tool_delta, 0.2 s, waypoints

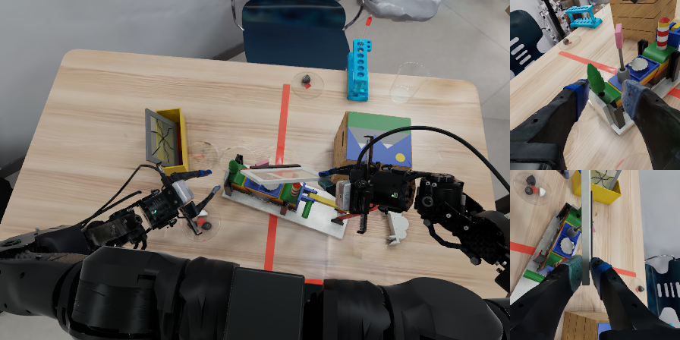R 120 616 240, -77 52 36, 2 -55 83, 6. L -92 716 276, 79 20 58, 52 29 -81, 29. Camera 863, 0 92 39, 100 0 0

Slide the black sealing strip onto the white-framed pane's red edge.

R490500493493512489494 L512506502493510514501
